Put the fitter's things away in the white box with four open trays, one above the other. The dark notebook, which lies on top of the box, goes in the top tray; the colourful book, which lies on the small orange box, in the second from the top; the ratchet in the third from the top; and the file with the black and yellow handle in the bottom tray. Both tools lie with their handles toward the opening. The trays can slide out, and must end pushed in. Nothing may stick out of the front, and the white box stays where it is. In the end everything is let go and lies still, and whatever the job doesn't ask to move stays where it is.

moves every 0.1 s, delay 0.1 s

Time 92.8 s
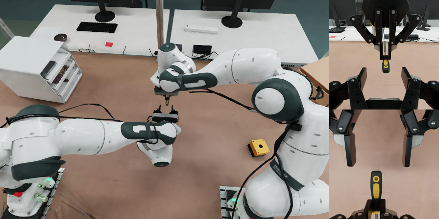C557 R506714410501600500400501506015e586603333 L504712396506521598600500494065e411622305

R497500501 L499502499
R497500501 L499501498
R498500501 L499500498
L499499499
L499498500
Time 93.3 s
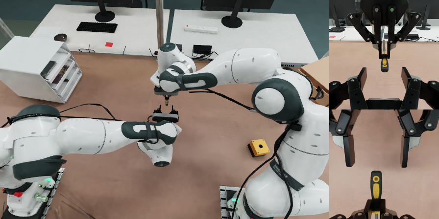C557 R506713410500600500400500506015e586603333 L504713396506521598600500494065e412622305

L499498500
L498498500
L498498500
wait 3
L500501507
L501503515
L502505519499500500475
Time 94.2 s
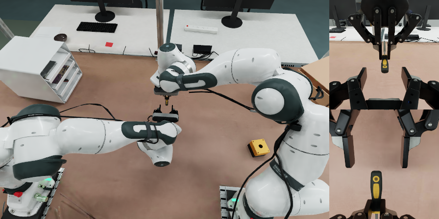C557 R506713410501600500400501506015e586603333 L504712397506520598600500494065e412622306

L504507521499500500475
L506508514499501500460
L507508508499502501460
L508507502499502501460
L506507499498502501472
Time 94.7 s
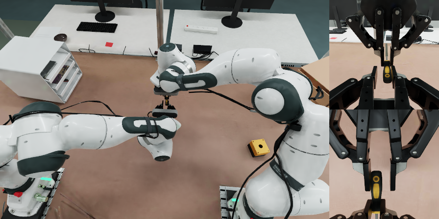C557 R505713411500600501400500506015e586603333 L504712403505520598600500495016e412623308

R502501499 L503507500498501501485
R502501499 L503507500498501500485
R502501499 L503507500498501500485
L502507500
L501506500
L500506500
